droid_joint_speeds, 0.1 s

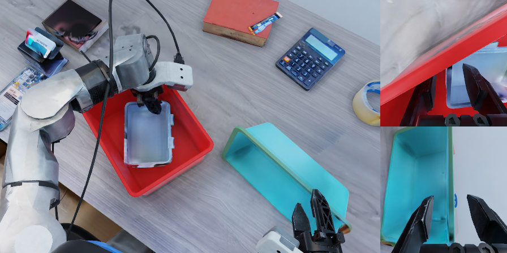R joints 7 -59 7 -43 -20 13 21, 283 -131 148, 81 47 -35, 44 -9 89, 45. L joints -77 57 -74 28 -25 54 -68, 324 216 43, -1 -17 -99, -79 -60 11, 34. Camera 112 -16 696, 30 20 -93, 56 -83 0

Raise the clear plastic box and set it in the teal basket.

[0.00, 0.00, 0.00, 0.00, 0.00, 0.00, 0.00, 0.46, 0.05, -0.06, 0.01, 0.08, -0.01, -0.05, 0.06, 0.59]
